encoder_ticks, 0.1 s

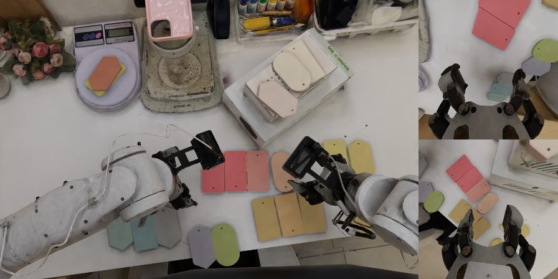R joints -80 -3 51 -138 -31 6 35, 282 -187 114, 38 45 -81, 76 -65 0, 68. L joints 53 -55 -28 -119 48 0 -84, 277 64 70, 9 -22 -97, -92 -40 1, 104. Camera 208 5 903, 18 -1 -98, -5 -100 0
1141,2008,2623,480,1697,2121,2441,68,2649,1418,1725,694,2589,2047,1093,104

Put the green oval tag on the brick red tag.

1141,2008,2623,480,1697,2121,2441,69,2527,1345,1922,675,2585,2179,1048,104
